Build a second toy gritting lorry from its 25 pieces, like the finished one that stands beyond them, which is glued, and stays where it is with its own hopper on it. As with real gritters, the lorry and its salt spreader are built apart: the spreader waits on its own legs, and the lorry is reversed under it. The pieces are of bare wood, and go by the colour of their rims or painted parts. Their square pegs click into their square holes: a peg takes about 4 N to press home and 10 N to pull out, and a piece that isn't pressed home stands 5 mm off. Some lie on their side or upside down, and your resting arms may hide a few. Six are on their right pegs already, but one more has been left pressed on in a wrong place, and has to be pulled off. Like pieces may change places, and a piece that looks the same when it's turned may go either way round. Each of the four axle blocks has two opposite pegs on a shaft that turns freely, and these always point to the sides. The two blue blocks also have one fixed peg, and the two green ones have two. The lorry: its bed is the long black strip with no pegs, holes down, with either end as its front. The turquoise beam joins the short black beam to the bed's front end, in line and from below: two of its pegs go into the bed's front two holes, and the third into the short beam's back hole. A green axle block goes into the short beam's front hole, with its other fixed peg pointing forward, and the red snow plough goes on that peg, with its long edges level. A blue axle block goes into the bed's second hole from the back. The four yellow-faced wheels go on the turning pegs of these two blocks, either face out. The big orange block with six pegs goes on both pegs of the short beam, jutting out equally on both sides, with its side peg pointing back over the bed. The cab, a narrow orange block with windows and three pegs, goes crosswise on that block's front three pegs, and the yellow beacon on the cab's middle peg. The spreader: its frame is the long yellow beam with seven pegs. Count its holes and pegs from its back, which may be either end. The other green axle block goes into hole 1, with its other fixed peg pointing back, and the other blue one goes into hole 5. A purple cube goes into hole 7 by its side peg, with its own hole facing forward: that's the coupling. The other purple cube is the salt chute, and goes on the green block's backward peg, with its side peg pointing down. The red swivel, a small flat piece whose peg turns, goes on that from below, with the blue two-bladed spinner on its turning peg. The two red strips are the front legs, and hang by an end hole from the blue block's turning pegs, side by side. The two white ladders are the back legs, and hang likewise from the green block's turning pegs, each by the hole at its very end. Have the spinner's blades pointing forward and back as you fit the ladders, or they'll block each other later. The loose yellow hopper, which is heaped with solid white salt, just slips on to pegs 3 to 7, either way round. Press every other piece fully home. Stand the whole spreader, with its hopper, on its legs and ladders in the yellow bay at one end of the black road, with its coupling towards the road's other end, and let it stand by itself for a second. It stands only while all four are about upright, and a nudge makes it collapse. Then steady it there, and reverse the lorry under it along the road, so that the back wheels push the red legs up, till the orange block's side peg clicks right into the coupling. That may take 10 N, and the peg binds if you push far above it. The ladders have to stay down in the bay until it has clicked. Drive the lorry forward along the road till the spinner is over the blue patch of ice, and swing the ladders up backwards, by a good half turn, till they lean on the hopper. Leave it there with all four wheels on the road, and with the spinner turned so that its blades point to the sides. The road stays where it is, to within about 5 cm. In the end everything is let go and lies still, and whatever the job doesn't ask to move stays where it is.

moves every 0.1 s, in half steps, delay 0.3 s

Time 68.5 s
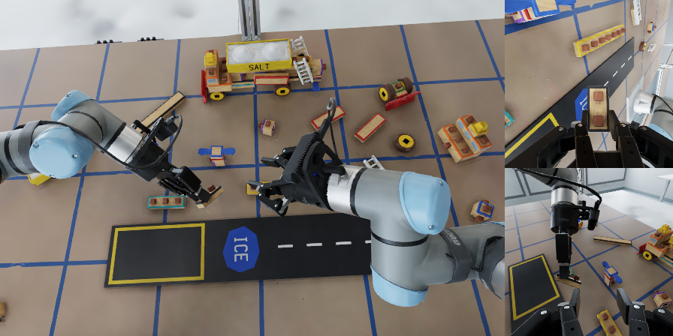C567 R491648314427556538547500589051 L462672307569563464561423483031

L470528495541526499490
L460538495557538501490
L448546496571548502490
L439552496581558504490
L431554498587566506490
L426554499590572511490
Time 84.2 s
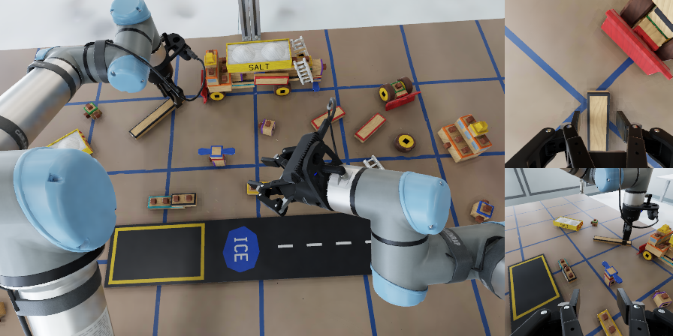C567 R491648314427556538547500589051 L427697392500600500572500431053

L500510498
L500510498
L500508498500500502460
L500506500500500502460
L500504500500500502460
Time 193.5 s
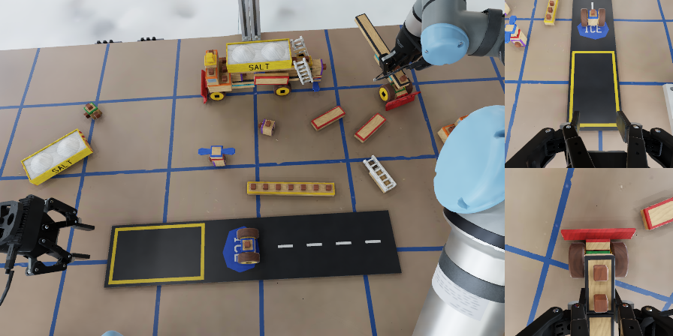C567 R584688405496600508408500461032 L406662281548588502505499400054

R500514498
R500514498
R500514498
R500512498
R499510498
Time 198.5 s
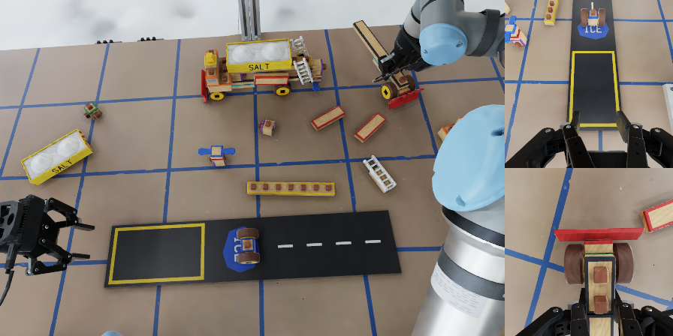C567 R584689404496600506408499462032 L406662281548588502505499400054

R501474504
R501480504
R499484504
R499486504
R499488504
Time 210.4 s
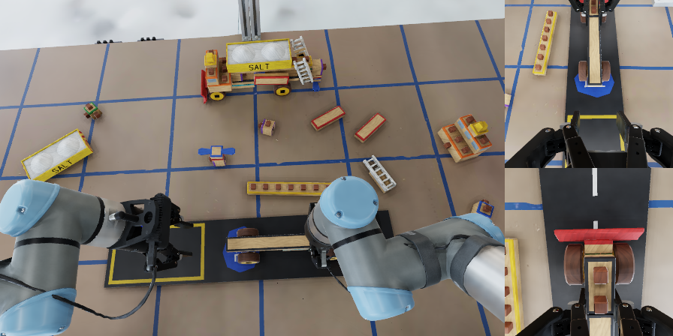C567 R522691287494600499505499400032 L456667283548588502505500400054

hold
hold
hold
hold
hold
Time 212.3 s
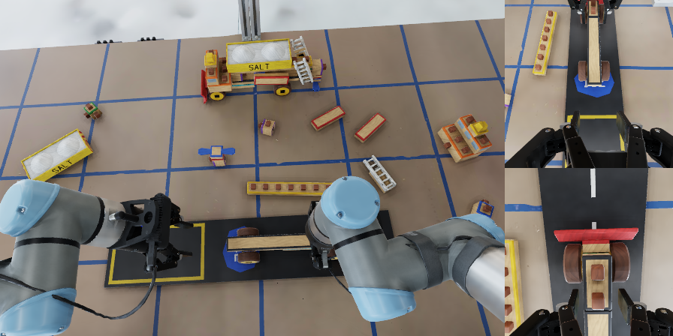C567 R522690287494600499504499400054 L456667283548588502505500400054

R498450501
R498456501500500500460
R498460501500500500460
R500468502500500500460
R500476502
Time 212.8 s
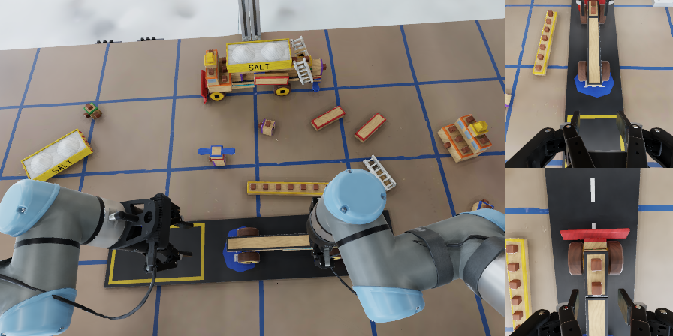C567 R522683287494600499504499400053 L456667283548588502505500400054

R500482502502500500460
R500488502502500500473
R500492502502500500486
R500494502500500500487
R500496502500500500495
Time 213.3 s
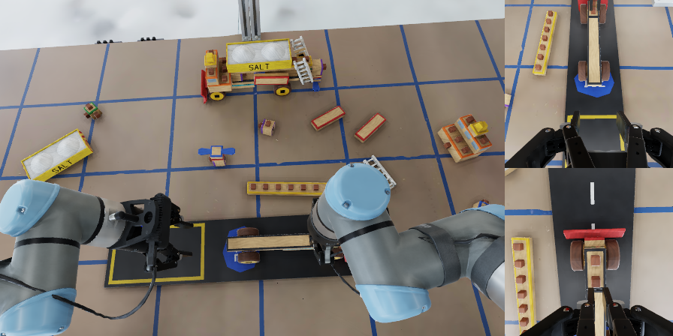C567 R522679287494600499504499400014 L456667283548588502505500400054

hold
hold
hold
hold
hold
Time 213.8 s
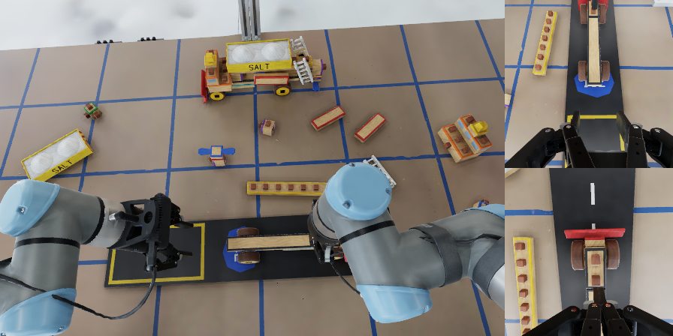C567 R522678287494600499504499400000 L456667283548588502505500400054

hold
R481498502
R430494508499500496500
R360490509
R297490500500498492500
R263494486500498492500
R284498477502498492500
R341502477
R402504481
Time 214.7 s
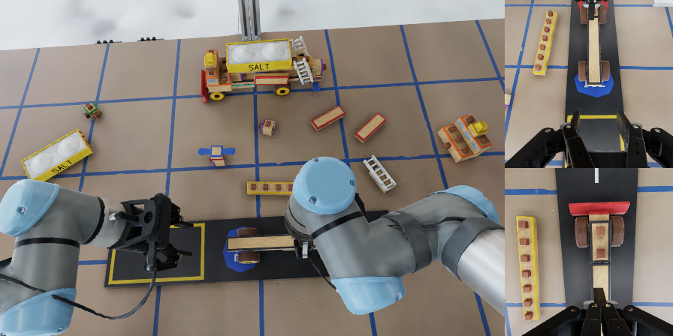C567 R512677288495600499504499400000 L456667283548588502505500400054

R447504488
R475504492
R489502495
R495502497
hold
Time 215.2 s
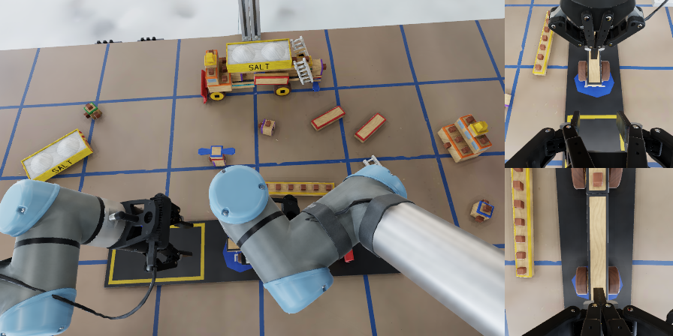C567 R486676286498600500505500400000 L456667283548588502505500400054

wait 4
R502506500
R502510500
R502522500
R502532500
R500538500
R500540500
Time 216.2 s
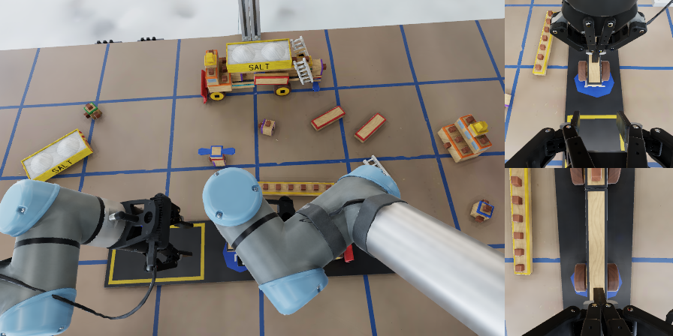C567 R485676285498600500505500400000 L456667283548588502505500400054

R500536500
R500530500
R500524500
R500520500
R500514500
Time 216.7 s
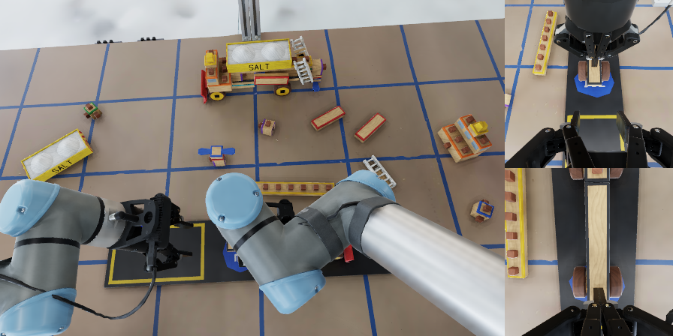C567 R485682285498600500505500400000 L456667283548588502505500400054

R500510498
R502504499
R502498499
R502486499
R502476499
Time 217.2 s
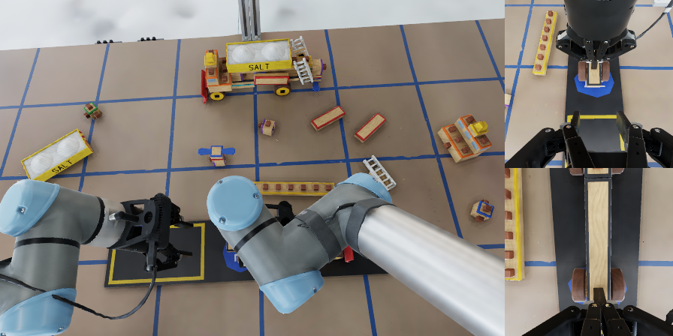C567 R485684286498600500505500400000 L456667283548588502505500400054

R502466499498500500540
R500456502500500500540
R500452502500500502540
R500452502500500502540
R500456502500500502538
R500462502500500500524
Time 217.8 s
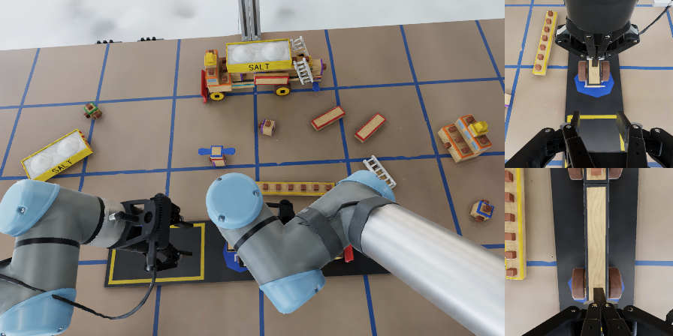C567 R485681285499600499505499400006 L456667283548588502505500400054

R500472502500500500511
R500482502502500500510
R500488500
R500494500
R498496500
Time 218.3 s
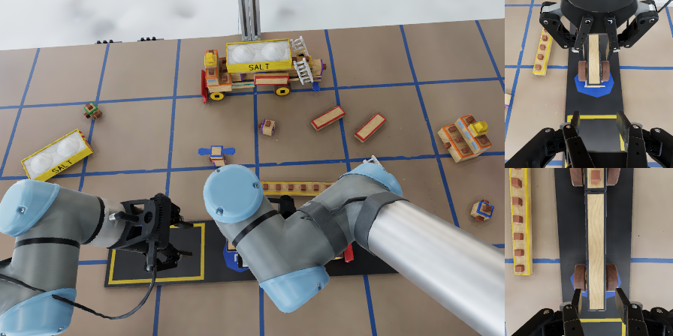C567 R485675285498600499505499400048 L456667283548588502505500400054

hold
hold
hold
hold
hold
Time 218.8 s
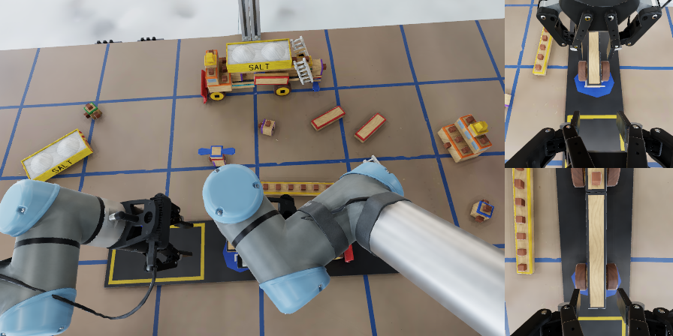C567 R485674285498600500505500400050 L456667283548588502505500400054

hold
R506500510498504500500
R522498538498512500500
R547496581498524500500
R582494632498538500500
R623494678498552500500
R672492716498566500500
R646494678498554500500
R685492693499562498500
R730492701499570498500
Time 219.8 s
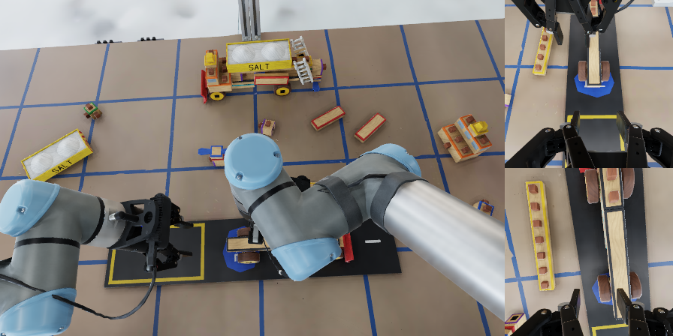C567 R494674299498600499491499400050 L456667283548588502505500400054

R693494660500558498500
R744492671500568498500
R685494621500550500500
R740492632498562500500
R687494595498546500500
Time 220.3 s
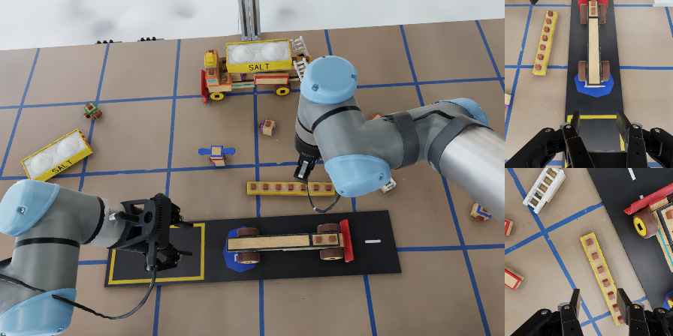C567 R522672328499600500459499409050 L456667283548588502505500400054

R745492602498558500500
R690496575498544500500
R747494576500556500500
R790492567500566500500
R742494552500554500500
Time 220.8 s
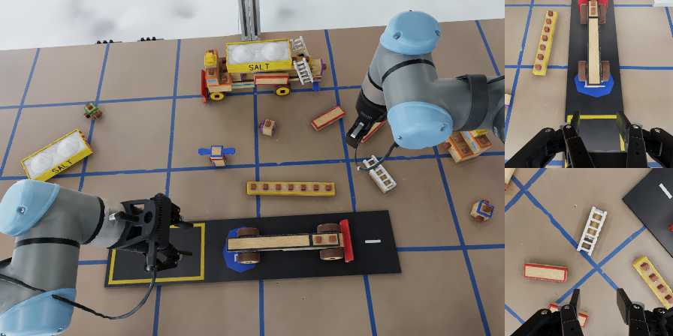C567 R551671345499600500437499422050 L456667283548588502505500400054

R768492538500558500500
R770492522498558500500
R713494512498546500500
R709494501498544500500
R682496493500538500500
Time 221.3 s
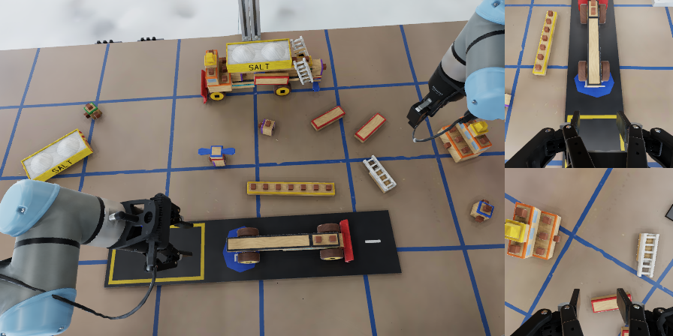C567 R592670356499600500416499446050 L456667283548588502505500400054

R648496491500530500500
R605498491500522500500
R563500494500514500500
R533500497500508500500
R516502500
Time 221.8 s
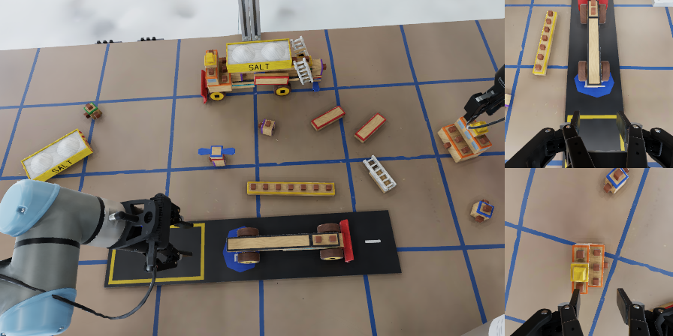C567 R622669356500600500406500466050 L456667283548588502505500400054

R508502500
R506502501
R504502501
hold
hold
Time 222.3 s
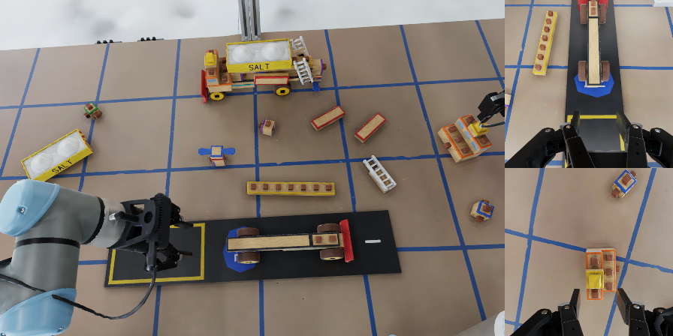C567 R627669355500600500404500471050 L456667283548588502505500400054

hold
R498518500
R498550500
R498568500
R497562497
R499546498
R497526497
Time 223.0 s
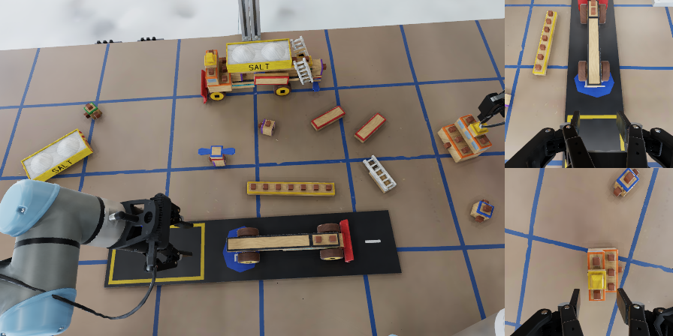C567 R628671356500600500404500471050 L456667283548588502505500400054

R497514497
R497508497
R499504498
R498502500
hold
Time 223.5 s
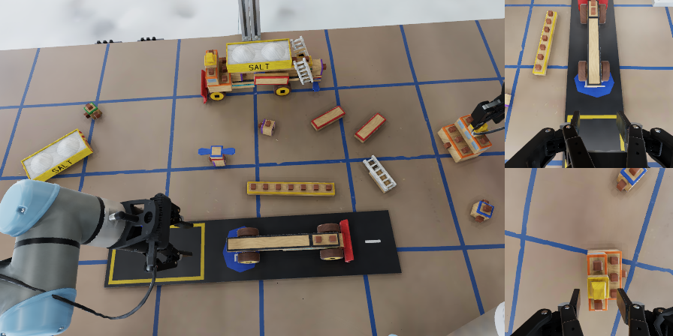C567 R628677356500600500404500471050 L456667283548588502505500400054

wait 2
R500502500
R500504500
R500512498
R500518498
R500522498
R502526500
R502526500500498500500
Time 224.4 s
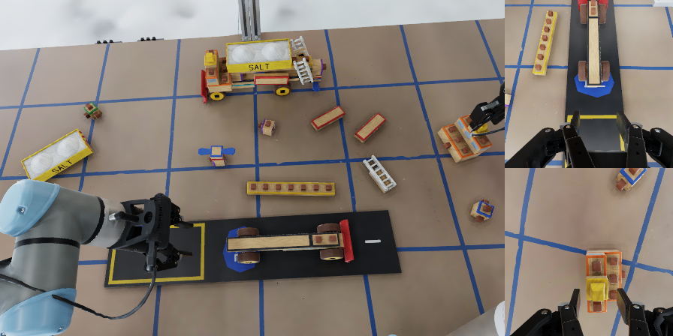C567 R628678356500600500404499471050 L456667283548588502505500400054

R502520500
R502518500
R502518500
R502518500
R500518500
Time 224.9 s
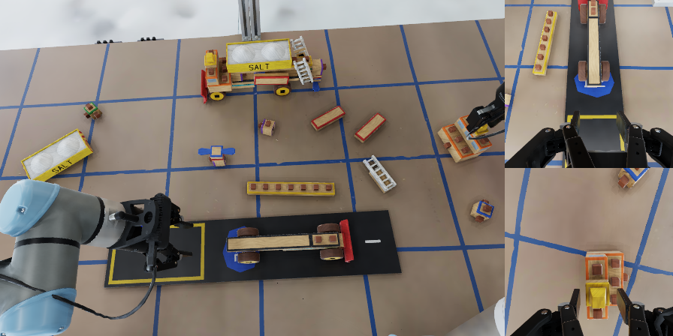C567 R628682355500600500405499470050 L456667283548588502505500400054

R500516500
R500514498
R500514500
R502512500
R502512500
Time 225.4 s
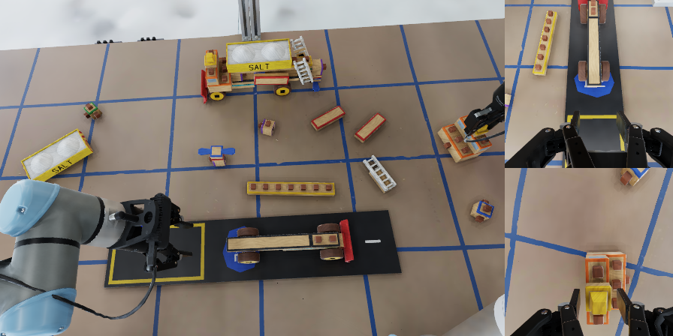C567 R628684355500600500405499470050 L456667283548588502505500400054

R502510500
R502510500
R500510500
R500508500
R500508500
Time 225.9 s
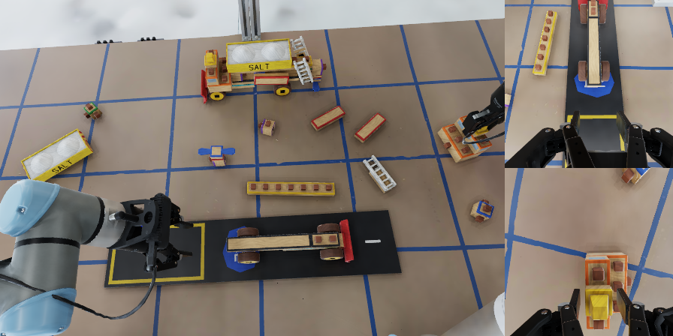C567 R628686355500600500405499470050 L456667283548588502505500400054

R500508500
R502508500
R502508500
R502508500
R502508500
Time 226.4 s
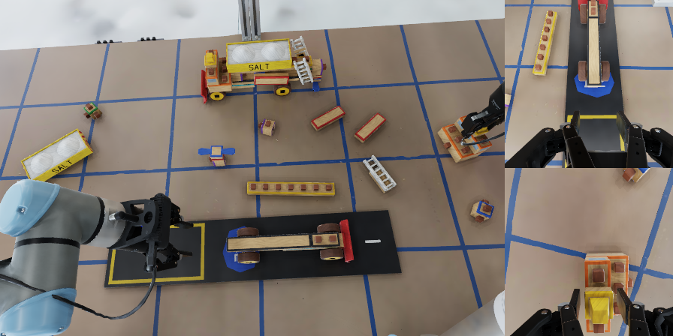C567 R628687355500600500405499470050 L456667283548588502505500400054

R502508500
R500506500500500500460
R500504500500500500460
R500502500500500500460
hold
